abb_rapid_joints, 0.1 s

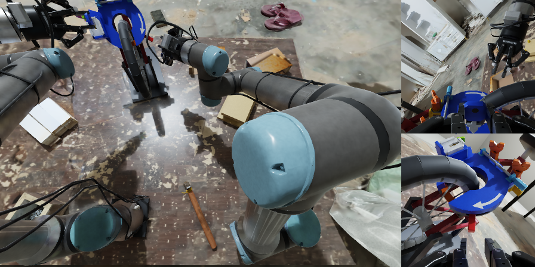R joints 107 -64 104 -196 -67 128, 648 144 297, 68 62 -38, 69 -38 61, 28. L joints 103 -82 107 -167 -148 265, 597 349 418, 60 -73 -34, -66 -20 -73, 32. Camera 82 12 780, 36 -3 -93, -1 -100 2
T_ROB_R: MoveAbsJ [107.1,-64.0,104.2,-196.0,-66.5,128.3], vmax, fine, tool0;
T_ROB_R: g_MoveTo 27.8;
T_ROB_L: MoveAbsJ [103.3,-81.5,106.9,-166.5,-147.6,264.9], vmax, fine, tool0;
T_ROB_L: g_MoveTo 31.8;

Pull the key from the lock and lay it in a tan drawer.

T_ROB_R: MoveAbsJ [102.4,-70.1,113.6,-199.5,-67.6,128.9], vmax, fine, tool0;
T_ROB_L: MoveAbsJ [98.1,-87.3,104.5,-154.1,-143.9,266.3], vmax, fine, tool0;
T_ROB_L: g_MoveTo 0.0;
